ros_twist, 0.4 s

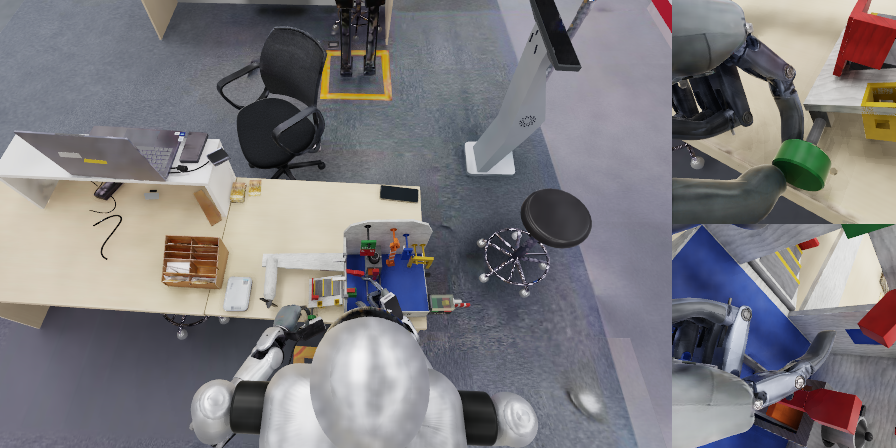R 346 -12 169, 7 100 -1, 100 -7 0, 71, tips 52 100 119, 45 190 111, 15 109 55, -1 115 59, -24 114 57. L 298 165 25, 14 -48 -87, -99 -7 -13, 14, tips 40 -123 85, 42 -135 125, 17 -105 64, 1 -110 63, -23 -110 63. Camera -19 39 1316, 47 3 -88, 4 -100 -1

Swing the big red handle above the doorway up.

right_twist: {linear: {x: 0.000, y: 0.000, z: 0.000}, angular: {x: 0.00, y: 0.00, z: 0.00}}
right_gripper: {position: 0.077}
right_thumb: {thumb_x: 0.000, thumb_y: 0.000, thumb_z: 0.000}
right_index: {index_x: 0.000, index_y: 0.000, index_z: 0.000}
right_middle: {middle_x: 0.000, middle_y: 0.000, middle_z: 0.000}
right_ring: {ring_x: 0.000, ring_y: 0.000, ring_z: 0.000}
right_little: {little_x: 0.000, little_y: 0.000, little_z: 0.000}
left_twist: {linear: {x: 0.000, y: 0.001, z: 0.000}, angular: {x: 0.00, y: -0.02, z: 0.02}}
left_gripper: {position: 0.001}
left_thumb: {thumb_x: 0.000, thumb_y: 0.000, thumb_z: 0.000}
left_index: {index_x: 0.000, index_y: 0.000, index_z: 0.000}
left_middle: {middle_x: 0.000, middle_y: 0.000, middle_z: 0.000}
left_ring: {ring_x: 0.000, ring_y: 0.000, ring_z: 0.000}
left_little: {little_x: 0.000, little_y: 0.000, little_z: 0.000}
